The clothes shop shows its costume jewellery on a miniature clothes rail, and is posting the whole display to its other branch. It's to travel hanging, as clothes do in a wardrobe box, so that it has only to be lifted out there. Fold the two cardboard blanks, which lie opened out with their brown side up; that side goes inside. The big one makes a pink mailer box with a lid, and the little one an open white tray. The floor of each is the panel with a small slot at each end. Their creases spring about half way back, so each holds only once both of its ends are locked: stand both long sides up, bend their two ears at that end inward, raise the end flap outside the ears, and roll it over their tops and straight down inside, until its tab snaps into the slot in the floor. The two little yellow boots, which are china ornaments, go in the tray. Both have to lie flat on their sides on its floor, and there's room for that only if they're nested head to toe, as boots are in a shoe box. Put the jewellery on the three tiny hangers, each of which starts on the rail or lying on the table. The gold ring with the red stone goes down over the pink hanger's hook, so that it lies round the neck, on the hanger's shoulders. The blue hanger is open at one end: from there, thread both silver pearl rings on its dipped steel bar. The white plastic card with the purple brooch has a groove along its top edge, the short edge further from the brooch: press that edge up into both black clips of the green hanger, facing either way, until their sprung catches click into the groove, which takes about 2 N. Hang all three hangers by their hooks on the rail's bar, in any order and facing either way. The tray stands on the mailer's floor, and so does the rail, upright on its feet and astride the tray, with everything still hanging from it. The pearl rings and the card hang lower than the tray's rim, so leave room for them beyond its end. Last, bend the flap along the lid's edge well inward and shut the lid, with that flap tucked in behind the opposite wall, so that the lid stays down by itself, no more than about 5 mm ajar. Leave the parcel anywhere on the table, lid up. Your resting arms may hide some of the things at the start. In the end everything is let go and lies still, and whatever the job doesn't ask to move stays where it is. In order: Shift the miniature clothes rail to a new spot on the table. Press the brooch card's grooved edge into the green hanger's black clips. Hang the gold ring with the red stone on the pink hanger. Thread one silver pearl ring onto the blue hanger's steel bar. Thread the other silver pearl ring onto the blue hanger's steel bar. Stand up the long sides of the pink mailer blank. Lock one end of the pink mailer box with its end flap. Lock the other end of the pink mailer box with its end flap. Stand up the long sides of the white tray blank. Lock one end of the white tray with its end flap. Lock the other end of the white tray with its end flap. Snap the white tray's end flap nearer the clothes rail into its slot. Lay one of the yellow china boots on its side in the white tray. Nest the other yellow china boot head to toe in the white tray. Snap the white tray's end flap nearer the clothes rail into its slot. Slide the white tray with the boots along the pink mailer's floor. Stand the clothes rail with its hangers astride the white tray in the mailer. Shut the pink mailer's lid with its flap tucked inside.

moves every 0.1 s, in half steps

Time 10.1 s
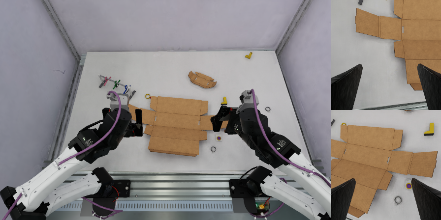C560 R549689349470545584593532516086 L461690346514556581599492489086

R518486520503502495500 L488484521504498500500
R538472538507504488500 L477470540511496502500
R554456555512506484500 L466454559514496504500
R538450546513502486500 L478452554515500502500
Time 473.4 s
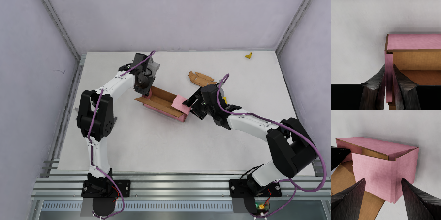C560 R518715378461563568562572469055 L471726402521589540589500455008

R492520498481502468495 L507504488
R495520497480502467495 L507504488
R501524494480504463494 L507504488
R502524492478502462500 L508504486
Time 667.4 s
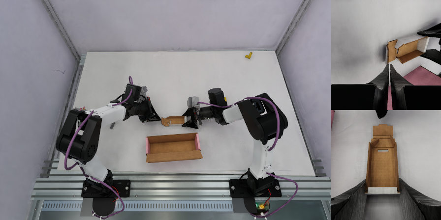C560 R511735368405530499499501600045 L485730370559573534576435508000

L480490502514508471500
L493494500515510474500
L503496499515510479500
L504500498512510484500
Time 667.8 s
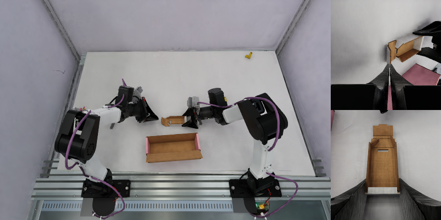C560 R511735368405530499499501600045 L484729371567565536568427506000

L506508494509508489500
L508512493507506492500
L511516493506504494500
L510514492505504496500
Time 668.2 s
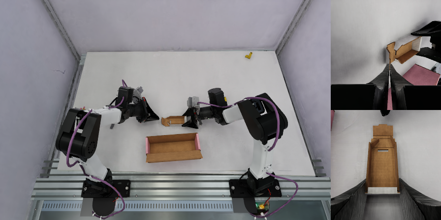C560 R511735368405530499499501600045 L484730372569563537566425503000

L507512492504504498500
L503508490
L503508490
L503508488
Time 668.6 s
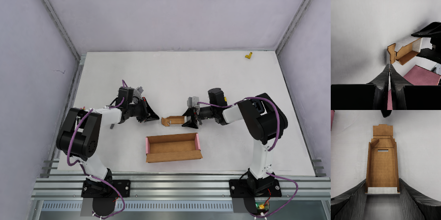C560 R511735368405530499499501600045 L484730372569562537566425503000

L502508489
L502508489
L504502493
L505500496
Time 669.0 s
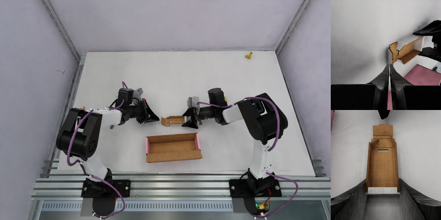C560 R511735368405530499499501600045 L484731371569562537566425502000

L504500498
hold
hold
hold
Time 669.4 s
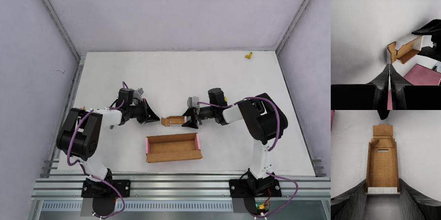C560 R511735368405530499499501600045 L485731371570561537565424501000

L508492507499500509500
L516482516501500519500
L524480526501498526500
L525476540502496532500
L521490543501494533500
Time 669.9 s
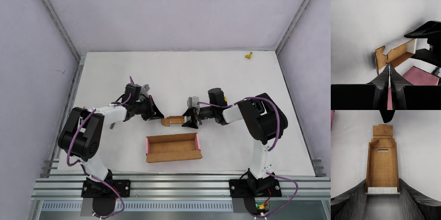C560 R511735368405530499499501600045 L491727373567565536570429498000

L518506541499492534500
L513518533497492533500
L509520528497492529500
L498520524500492521500
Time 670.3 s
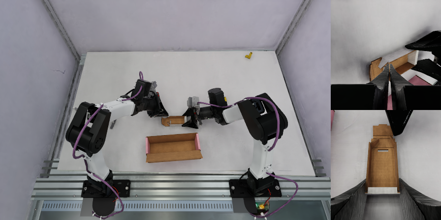C560 R511735368405530499499501600045 L496730376559573535578437500000

L491518520501492514500
L487520518503494511500
L490518517504494509500
L493512512505496507500
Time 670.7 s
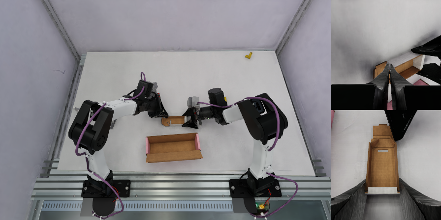C560 R511735368405530499499501600045 L495733377556575535580440501000

L493508505503496506500
L494502499504496505500
L495502493504496505500
L496500491503496506500
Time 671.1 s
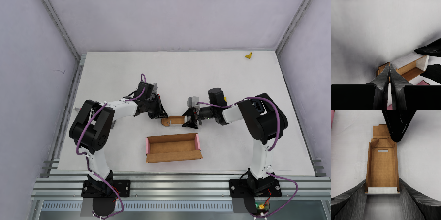C560 R511735368405530499499501600045 L495735376555576534581441501000

L498494492504496505500
L500486496505496503500
L499484495505494503500
L502484492503494502500
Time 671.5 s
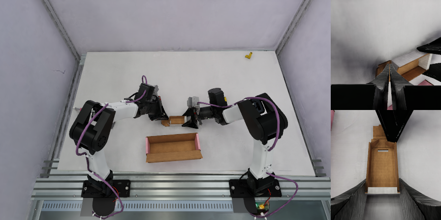C560 R511735368405530499499501600045 L496736374555576534581442500000

L506486490503494502500
L503486495503494502500
L500484500503494502500
L496484502503494502500
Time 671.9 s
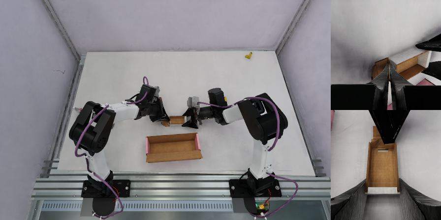C560 R511735368405530499499501600045 L497736373555576534581442500000

L495486504503494502500
L495486504503494502500
L495486504503494502500
L495486504502494501500
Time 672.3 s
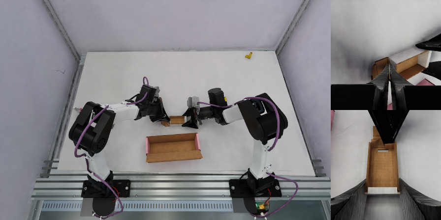C560 R511735368405530499499501600045 L497736373554576535582442500000

L497486505
L498490503
L497496501
hold
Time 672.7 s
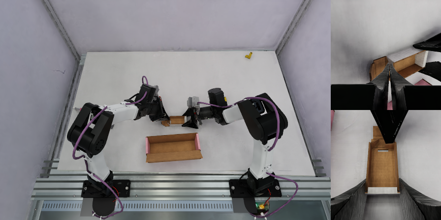C560 R511735368405530499499501600045 L496734373554576537581442501000

hold
hold
hold
hold
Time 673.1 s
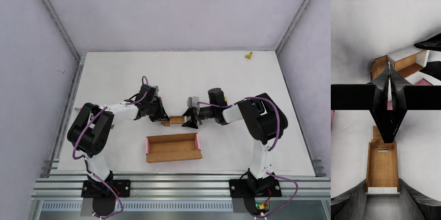C560 R511735368405530499499501600045 L496734373553577536582442502000

L500498504
L500498504
L497498505
L494496506
L492494507
L489494507
L486482508
L485472510504502498500
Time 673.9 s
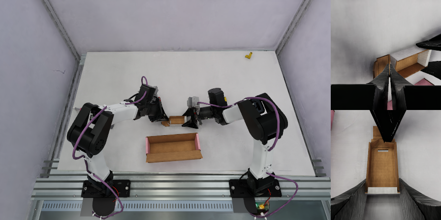C560 R511735368405530499499501600045 L495735373553577536582443503000

L483464506504502493500
L481458505504504489500
L471466497504504481500
L460480488501506475500
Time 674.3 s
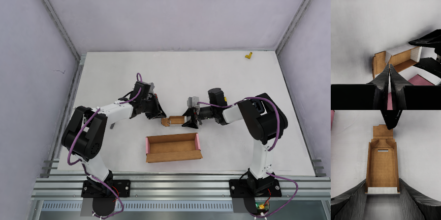C560 R511735368405530499499501600045 L492728374556574538579439503000

L455502478500506472500
L459516476500508468500
L475520483504510470500
L487516490508510470500
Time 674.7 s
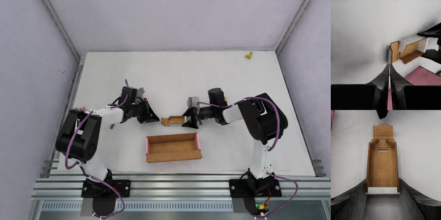C560 R511735368405530499499501600045 L485731370562569536572431508000

L504514498510510478500
L510522499509510484500
L515530497505508491500
L515534497503506495500
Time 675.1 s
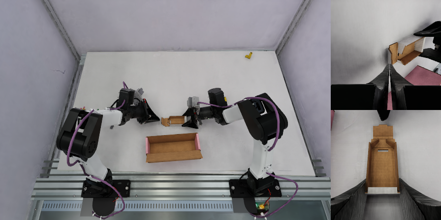C560 R511735368405530499499501600045 L485732371568563538567426503000

L513528494500506496500
L515522495500504496500
L519518491500504496500
L519518491498504496500
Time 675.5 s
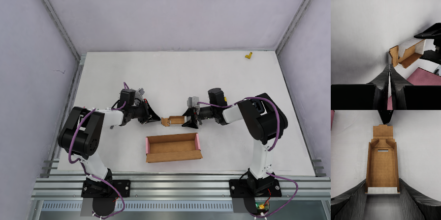C560 R511735368405530499499501600045 L486732372569561539566425501000

L520520489
L520524489
L518524490
L514522492
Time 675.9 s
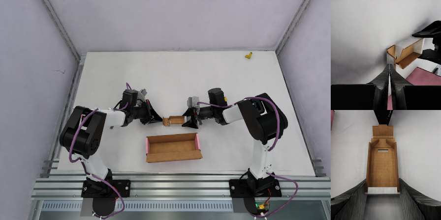C560 R511735368405530499499501600045 L489733371570561537565424501000

L506518497
L504518498
L504518498
L504518498
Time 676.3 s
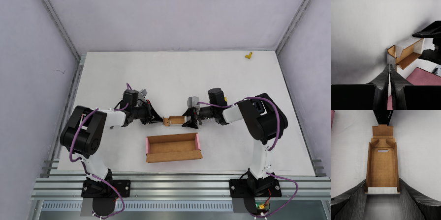C560 R511735368405530499499501600045 L489734371570561537565424502000

L504516498
L502512497
L500506496
L500504496
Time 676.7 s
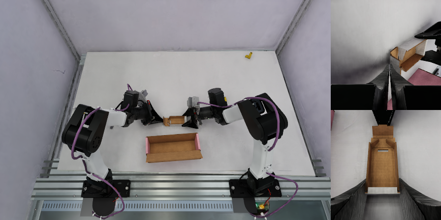C560 R511735368405530499499501600045 L489735371570561537565424502000

L500502496
hold
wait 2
L501498498500500500514
L503496499500500500506
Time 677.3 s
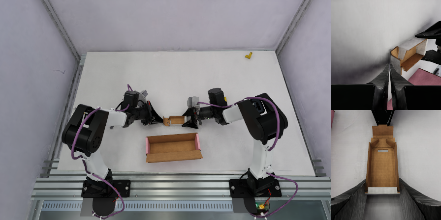C560 R511735368405530499499501600045 L489735371570561537565424502005

L505494499500500500506
L508490498
L507490500501500498505
L506488501500500496505
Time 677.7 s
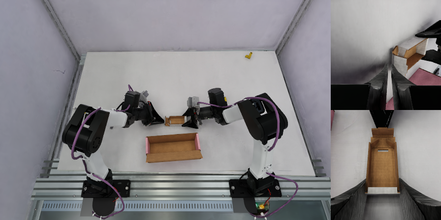C560 R511735368405530499499501600045 L490735370570561537566425502004

L505488503500500496506
L505488503
L507486504501502494506
L507486504502502492500
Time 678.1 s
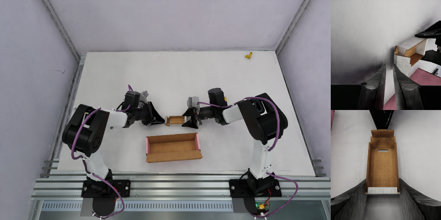C560 R511735368405530499499501600045 L490735370570561537565424503011

L510486503502502492506
L512486503503502490500
L513488501502502492505
L513488501502504492500
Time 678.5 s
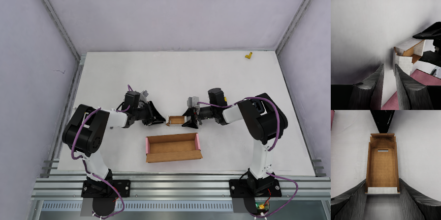C560 R511735368405530499499501600045 L491735371570560538564423503017

L514488499502504492505
L514490499502504492500
L514490499502504492500
L512490500501504494500
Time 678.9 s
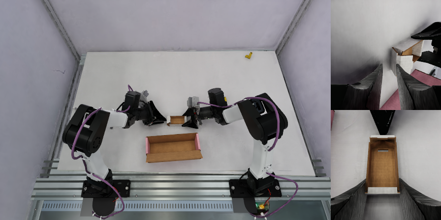C560 R511735368405530499499501600045 L491734371571559538563423503020

L512492500501504494500
L510492499501504494500
L510492499501504494500
L507492500
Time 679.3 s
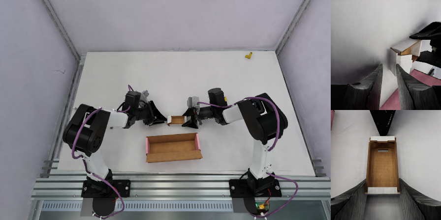C560 R511735368405530499499501600045 L492734371572558538562422503020

L505494499
L503494499
hold
hold
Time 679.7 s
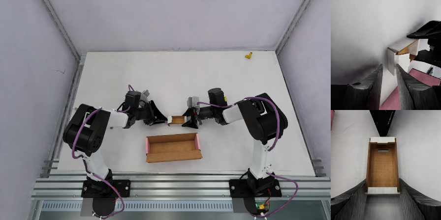C560 R511735368405530499499501600045 L493733371573557537561421501020

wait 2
L502498501
L504498500
L509496501
L511494502
L512494503
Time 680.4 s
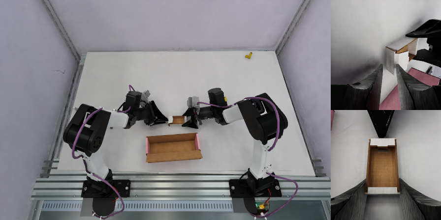C560 R511735368405530499499501600045 L493733370574557537561420502020

L511494504
L512494507
L513494510
L511496513502498504500
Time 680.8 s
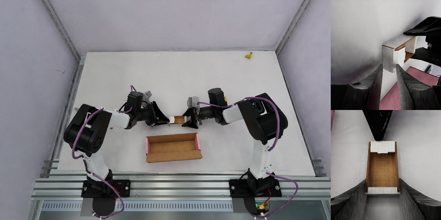C560 R511735368405530499499501600045 L495733369574557535560420502020

L510496515503496506500
L510498515502496508500
L507500516502494508500
L502502517501494510500
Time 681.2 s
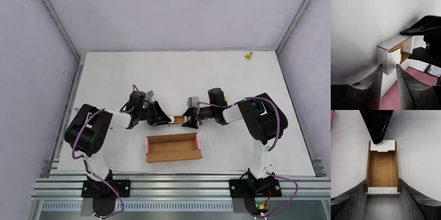C560 R511735368405530499499501600045 L497732369575557534560420500020

L502502517503492511500
L502502517503494511500
L502502517501494510500
L500502516502494508500
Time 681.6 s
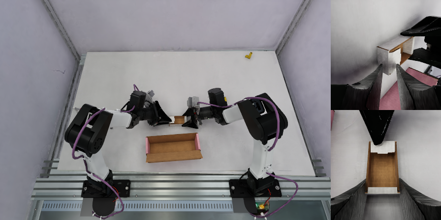C560 R511735368405530499499501600045 L498733369574558534561421501020

L500502516502494508500
L500500516503494506500
L500502516503494506500
L498500515503494506500
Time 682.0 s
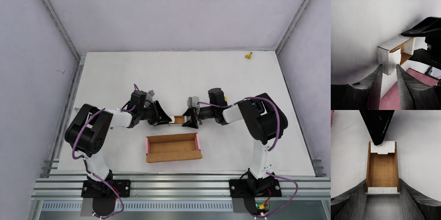C560 R511735368405530499500501600045 L498733369573559535562422502020

L499500513504496505500
L498500511
L498500508
L498500508
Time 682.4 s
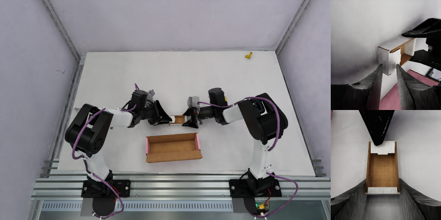C560 R511735368405531500500501600045 L498733370572560535564423502020

L498500508
L498498508
L499498506
L499498506
L499498506
L499498506
L497498505
L498498503
L498498503
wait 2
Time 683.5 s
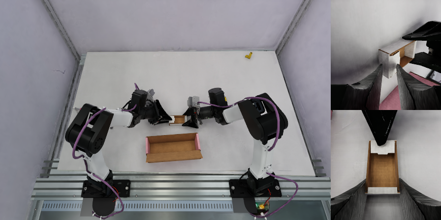C560 R511735368405531500500501600045 L498733371571560537564423501021

L500498496
L501498494
L501500494498502503500
L503500495498500508500
L500500496498500511500
L499502495496500514500
